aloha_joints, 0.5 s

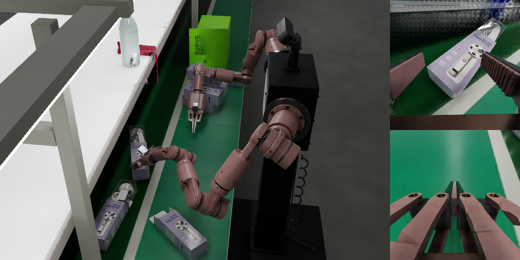R joints -86 64 103 -92 78 94 -79, 367 -246 46, 1 70 -71, 100 -1 0, 0. L joints -118 -76 149 -93 1 42 -62, 567 85 101, 59 -56 -59, -53 -81 24, 80. Camera 114 1551 1291, 11 -82 -56, -99 -14 0
[-2.057, -1.321, 2.601, -1.615, 0.011, 0.730, -1.081, 0.99, -1.494, 1.124, 1.796, -1.598, 1.369, 1.645, -1.386, 0.00]

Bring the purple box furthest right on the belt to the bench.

[-2.144, -1.225, 2.677, -1.534, -0.199, 0.509, -0.754, 1.00, -1.494, 1.124, 1.796, -1.598, 1.369, 1.645, -1.386, 0.00]
